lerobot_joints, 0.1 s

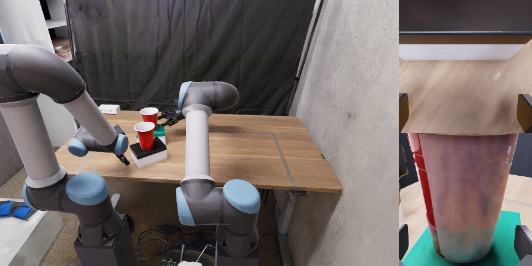R joints -175 -33 55 -51 -25 -153, 643 165 123, -45 87 -21, 89 46 0, 85. L joints -184 -88 149 -167 -108 47, 371 282 54, 24 -33 -92, -80 -60 0, 85. Camera -541 -154 757, 86 6 -51, 7 -100 0
{"right_j1.pos": -175.0, "right_j2.pos": -33.4, "right_j3.pos": 55.2, "right_j4.pos": -51.3, "right_j5.pos": -25.3, "right_j6.pos": -152.5, "right_grip.pos": 100, "left_j1.pos": -184.0, "left_j2.pos": -87.7, "left_j3.pos": 148.7, "left_j4.pos": -166.8, "left_j5.pos": -107.8, "left_j6.pos": 46.8, "left_grip.pos": 100}

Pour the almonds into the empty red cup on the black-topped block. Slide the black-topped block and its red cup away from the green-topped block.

{"right_j1.pos": -173.0, "right_j2.pos": -34.1, "right_j3.pos": 58.2, "right_j4.pos": -56.1, "right_j5.pos": -23.5, "right_j6.pos": -149.9, "right_grip.pos": 100, "left_j1.pos": -184.0, "left_j2.pos": -87.7, "left_j3.pos": 148.7, "left_j4.pos": -166.8, "left_j5.pos": -107.8, "left_j6.pos": 46.8, "left_grip.pos": 100}
